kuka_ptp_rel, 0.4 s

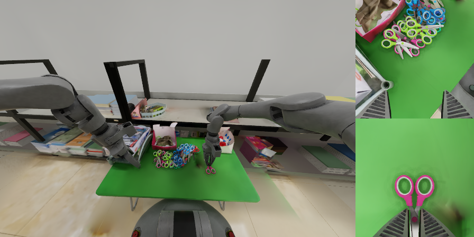R joints 39 -33 -119 -70 -18 55 52, 458 -186 22, -15 -2 -99, -8 100 -1, 16. L joints -111 84 164 -135 -84 68 -8, 368 256 199, 18 -21 -96, -77 -64 0, 82. Base. Camera 42 25 658, 84 1 -54, 0 -100 0

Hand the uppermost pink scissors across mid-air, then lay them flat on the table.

R: PTP_REL {A1 -0.06, A2 0.02, A3 0.22, A4 0.04, A5 0.00, A6 0.04, A7 -0.06}
R: GRIP(0.0)
L: PTP_REL {A1 -0.26, A2 -0.04, A3 0.17, A4 0.01, A5 -0.24, A6 -0.04, A7 0.19}
L: GRIP(83.7)
